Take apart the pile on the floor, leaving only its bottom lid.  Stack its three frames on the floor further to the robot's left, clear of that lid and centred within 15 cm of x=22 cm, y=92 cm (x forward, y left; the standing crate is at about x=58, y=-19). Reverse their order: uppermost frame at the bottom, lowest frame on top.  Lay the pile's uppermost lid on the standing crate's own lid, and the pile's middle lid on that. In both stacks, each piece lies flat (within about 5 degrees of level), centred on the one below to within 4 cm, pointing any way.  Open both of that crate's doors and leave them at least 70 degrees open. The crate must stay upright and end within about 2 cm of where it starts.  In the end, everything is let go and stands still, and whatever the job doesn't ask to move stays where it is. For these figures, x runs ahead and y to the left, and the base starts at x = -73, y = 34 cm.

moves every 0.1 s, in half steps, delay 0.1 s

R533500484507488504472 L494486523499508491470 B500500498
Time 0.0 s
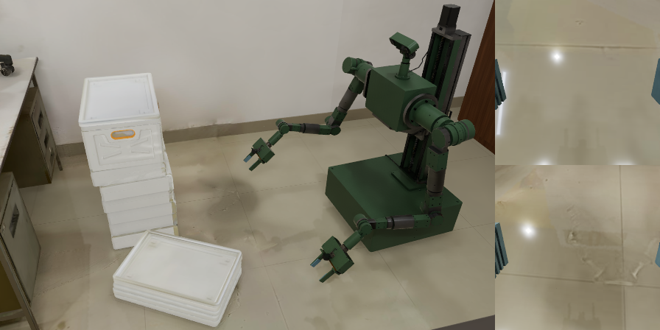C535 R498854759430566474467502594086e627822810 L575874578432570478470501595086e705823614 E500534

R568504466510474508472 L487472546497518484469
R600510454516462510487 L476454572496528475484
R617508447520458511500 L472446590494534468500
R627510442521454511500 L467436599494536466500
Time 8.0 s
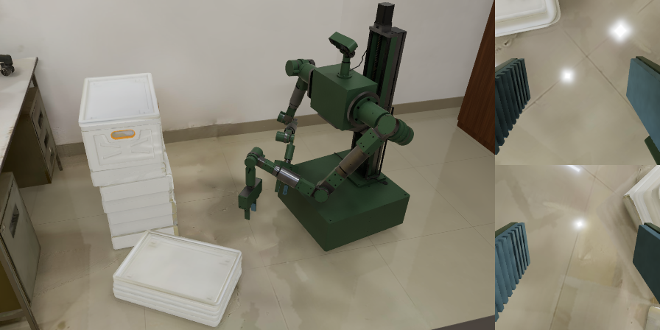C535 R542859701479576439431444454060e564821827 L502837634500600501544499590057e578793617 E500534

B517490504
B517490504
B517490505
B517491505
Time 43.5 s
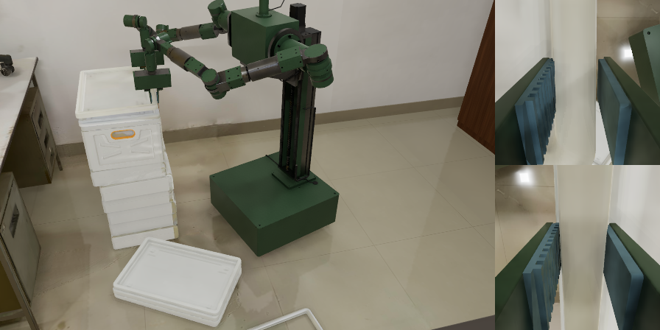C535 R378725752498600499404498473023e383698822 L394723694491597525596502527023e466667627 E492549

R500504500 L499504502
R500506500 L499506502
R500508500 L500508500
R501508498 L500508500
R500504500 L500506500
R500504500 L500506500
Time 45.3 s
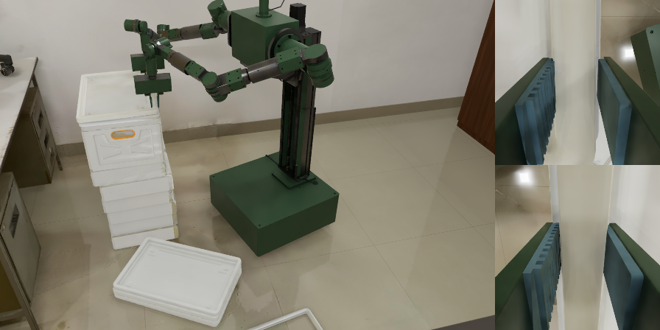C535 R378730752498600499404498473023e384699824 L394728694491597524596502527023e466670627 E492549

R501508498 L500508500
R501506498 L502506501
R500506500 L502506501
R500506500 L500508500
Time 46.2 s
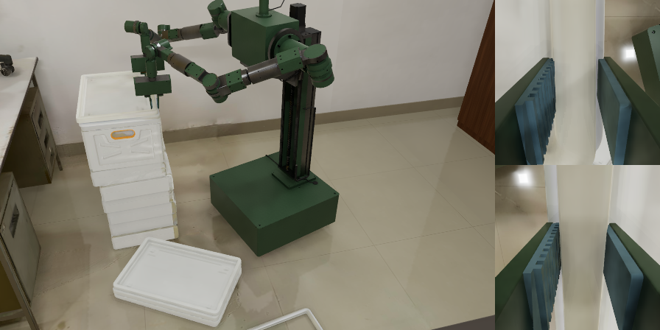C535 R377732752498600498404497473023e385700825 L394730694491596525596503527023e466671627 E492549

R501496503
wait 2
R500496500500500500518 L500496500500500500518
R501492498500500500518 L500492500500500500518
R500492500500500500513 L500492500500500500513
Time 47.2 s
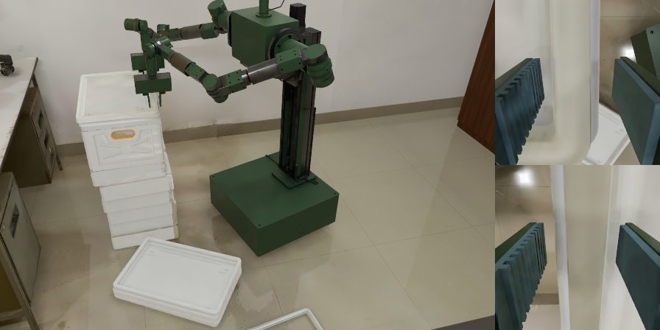C535 R378728753498600499403498474041e384699824 L394726694491596525596502527040e467673625 E492549

R590484500 L592486459
R608508482495492502518 L607520435496494498515e539608416
R610526463491488507518 L605538430497488497515e549628436
R599542438483482508505 L578576431497474492505
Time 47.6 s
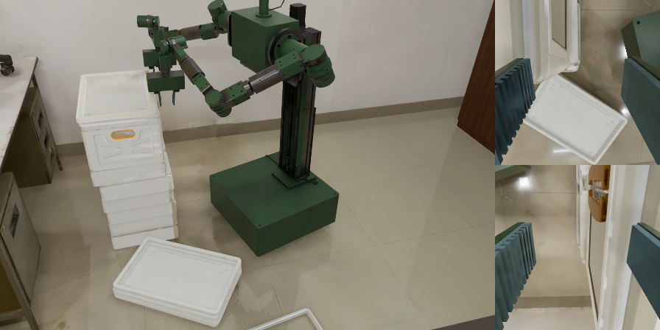C535 R395726750496600496404495473056e383701819 L412724686490597524596503529053e471684613 E491549

R583548418478478510500e505532454 L549602427493462491500
R576550411477480512500e507534449 L531614428491456490500e560610493
R575552408477478514500 L521618431491454490500e563614514
R575552408477478512500 L521622437492452488500
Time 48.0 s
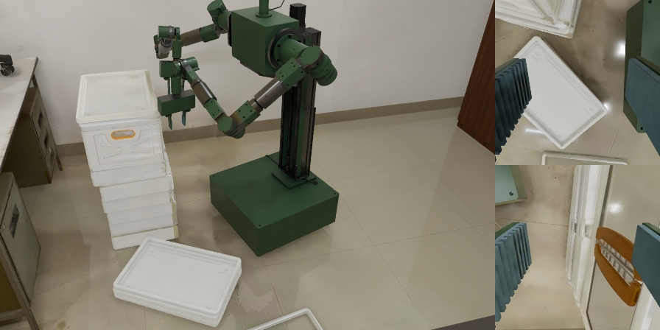C535 R413736733490597479409482462059e385709808 L422744671490598516583499555055e483706606 E491549

R574552410477478512500 L519618436491454490500
R575552408477478512500 L519620432491454490500e565582522
R577552409477478512500e551568452 L520620434491454490500e567584538
R575552408477478514500e562570462 L524618440492454488500
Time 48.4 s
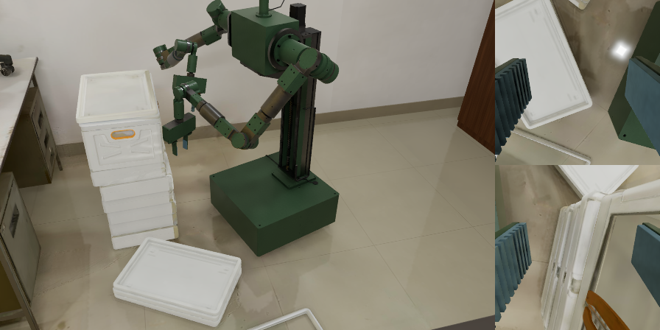C535 R427747714485591461418467453059e391720797 L425769656494600507559498581055e495722608 E491549

R577554409477478512500 L519612441493456491500
R575552413477480512500 L513590449494464493500e539538526
R572550416477480512500e582566492 L512570462494474493500e531532535
R560540432483482510500e587564505 L510538482498486495500
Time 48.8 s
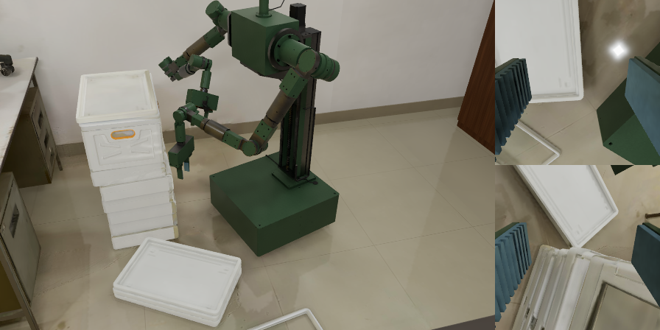C535 R442758694484581444430450449059e402732791 L428790645499600500533500595055e504732612 E491549

R549534452489488506500 L503510497
R526516474494494504500
R508504492e518510504
Re513508506
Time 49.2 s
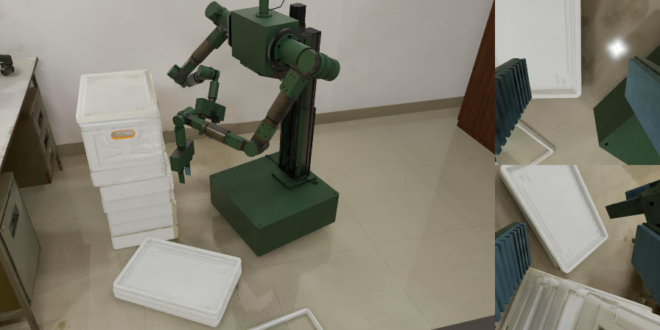C535 R451763686485576437436444448059e413740791 L429793644501600500529500596055e505734614 E491549

hold
hold
R500514500e499514502 L501514498e500514500
R500528500e499528502 L501526498e500528500
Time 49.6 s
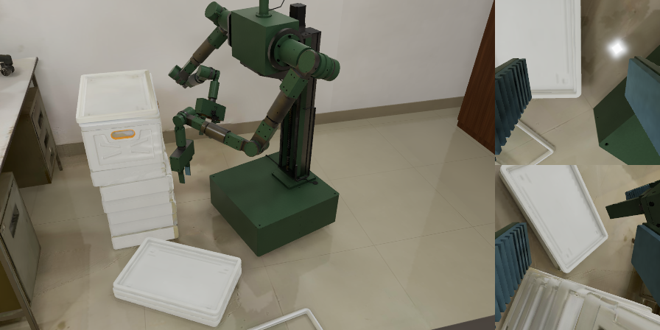C535 R451763686485576437436444448059e414741792 L429794644501600500529500596055e505734614 E491549

R500536500e499536502 L500536500e500536500
R500536500e499536502 L500536500e500536500
R500536500e499536502 L500536500e500536500
R500536500e499536502 L500536500e500536500
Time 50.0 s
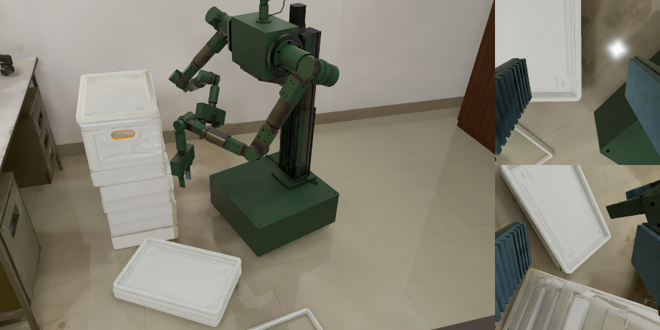C535 R451770686485576437436444448059e414747792 L429800644501600500529500596055e505740614 E491549

R500536500e499538502 L500536500e500538500
R497536501e499538502 L500538500e500538500
R500536500e499536502 L500538500e500536500
R500536500e500536500 L500536500e500536500
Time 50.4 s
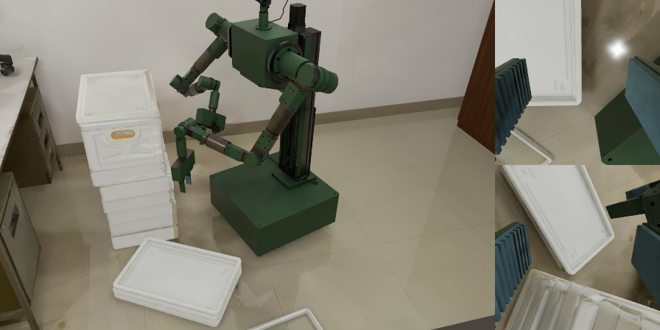C535 R451777686485576437436444447059e414754792 L429807644501600500529500596055e505747614 E491549

R500536500e500536500 L500536500e500536500
R500536500e500536500 L500536500e500536500
R500536500e500536500 L502536501e500536500
R500536500e502536501 L500536500e501536498
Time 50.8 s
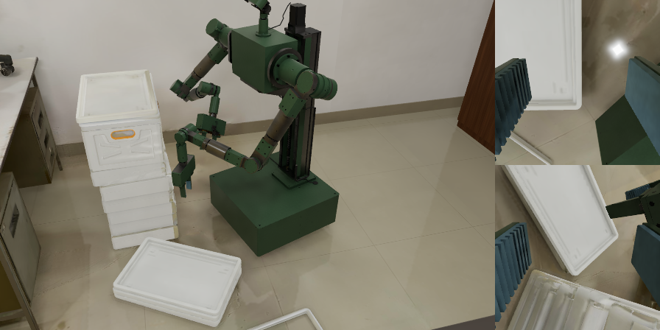C535 R451784686485576437436444447059e414761792 L429814644501600500529500596055e505754614 E491549

R500536500e502536501 L500536500e500536500
R500536500e500536500 L500536500e500536500
R500536500e500536500 L500536500e500538500
R500536500e500536500 L500536500e500538500
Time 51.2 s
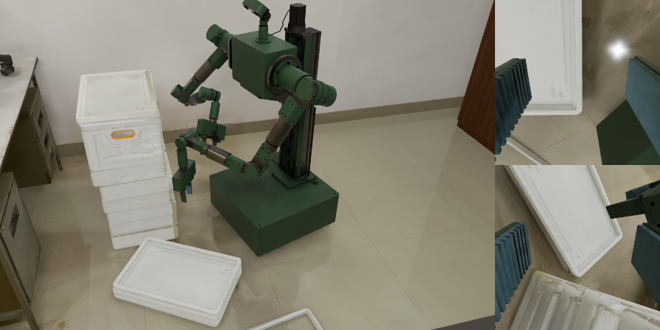C535 R451791686485576437436444447059e414768792 L429821644501600500529500596055e505761614 E491549

R502536501e500536500 L500536500e501536498
R502536501e500536500 L500536500e501536498
R500536500e500536500 L500536500e502536501
R500536500e500536500 L500536500e502538501
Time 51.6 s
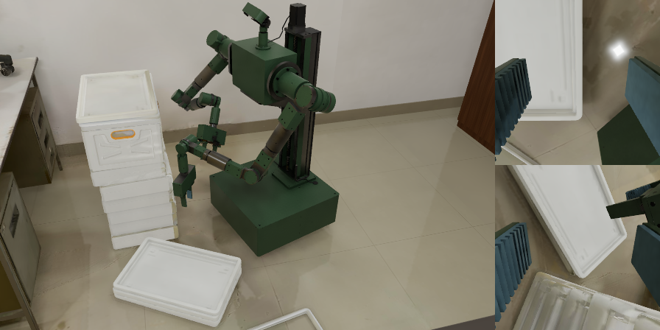C535 R451798686485576437436444447059e414775792 L429828644501600500529500596055e505768614 E491549

R500536500e500536500 L500538500e503536499
R500536500e500536500 L500538500e501536498
R500536500e500536500 L501536498e501536498
R500536500e500536500 L502536501e502538501
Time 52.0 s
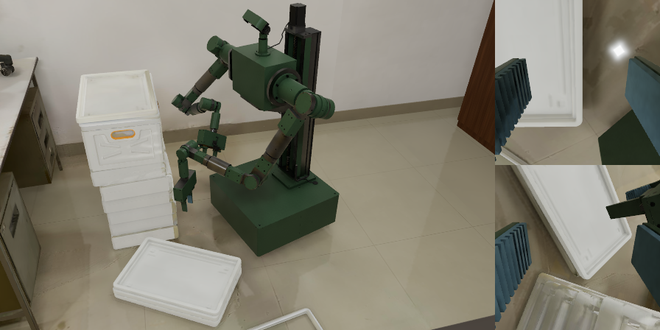C535 R451805686485576437436444447059e414782792 L429835644501600500529500596055e505775614 E491549

R500536500e500536500 L500536500e502536501
R500536500e502536501 L500536500e500536500
R500536500e500536500 L500536500e500536500
R500536500e500536500 L500536500e500536500
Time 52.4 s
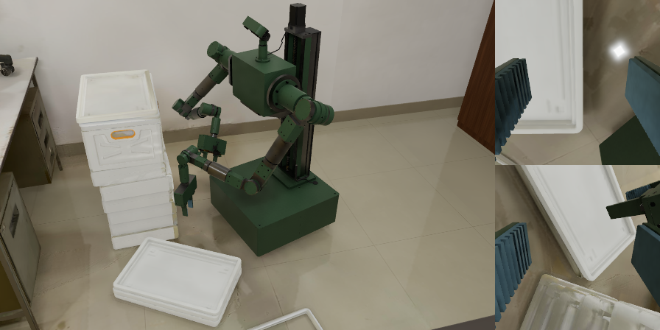C535 R451812686485576437436444447059e414789792 L429842644500600500529500596055e505782614 E491549

R500536500e500536500 L500536500e501536498
R500536500e500536500 L500536500e501536498
R500536500e500536500 L501538498e502538501
R500536500e500536500 L500536500e502538501
